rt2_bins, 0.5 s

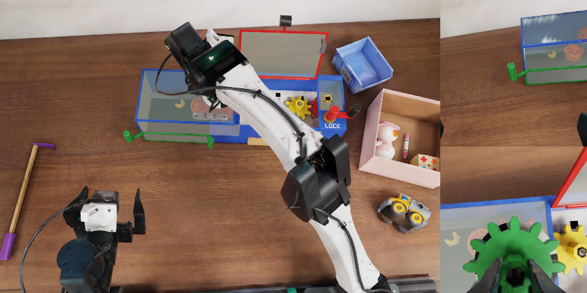R 476 16 164, 48 -10 -87, -19 -98 1, 20. L 225 241 170, 96 -3 -29, -7 -99 -13, 99. Camera 28 23 885, 37 -1 -93, -5 -100 -1

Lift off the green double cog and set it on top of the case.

0 128 128 128 127 129 128 153 128 128 128 128 128 128 1
